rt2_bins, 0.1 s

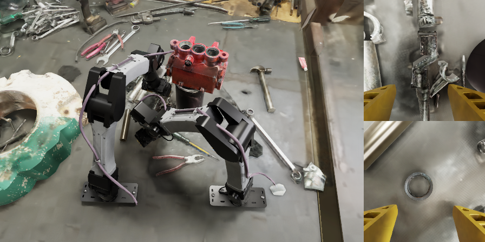R 236 108 41, 31 29 -90, 70 -72 1, 65. L 435 87 63, 19 -13 -97, -36 -93 6, 61. Camera -183 -32 854, 51 1 -86, 3 -100 0

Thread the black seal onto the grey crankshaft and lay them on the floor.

0 127 128 128 127 128 128 81 128 128 128 128 129 128 93
